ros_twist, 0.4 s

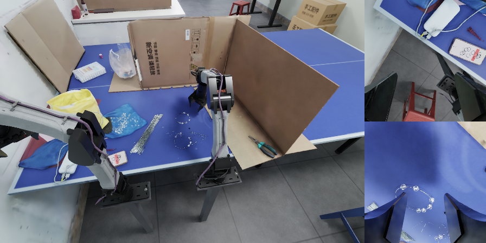R 442 -204 59, 20 3 -98, -73 -66 -17, 56. L 97 476 330, 45 31 -84, 57 -82 1, 87. Camera -306 14 793, 66 -12 -75, -18 -98 0

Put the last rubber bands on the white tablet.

right_twist: {linear: {x: -0.065, y: -0.158, z: -0.005}, angular: {x: 0.05, y: 0.10, z: -0.72}}
right_gripper: {position: 0.056}
left_twist: {linear: {x: 0.000, y: 0.000, z: 0.000}, angular: {x: 0.00, y: 0.00, z: 0.00}}
left_gripper: {position: 0.087}
